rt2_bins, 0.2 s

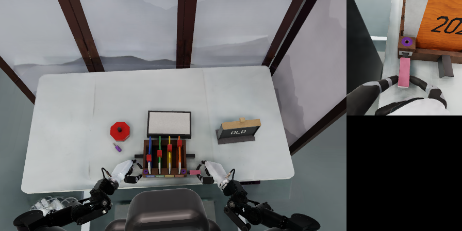R 324 -141 28, 0 72 -69, 100 7 7, 15, tips -29 133 182, -34 166 190, -34 130 137, -57 132 135, -75 133 133. L 326 102 34, 0 -83 -56, 100 0 0, 24, tips 48 128 182, 54 169 189, 48 129 136, 70 131 131, 89 132 128. Camera 1 -12 1275, 43 -2 -90, -1 -100 2

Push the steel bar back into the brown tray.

0 128 129 128 128 128 128 254 128 128 128 128 128 128 128 128 128 128 128 128 128 128 128 128 128 128 128 128 128 195 128 128 128 128 128 128 128 128 128 128 128 128 128 128 128
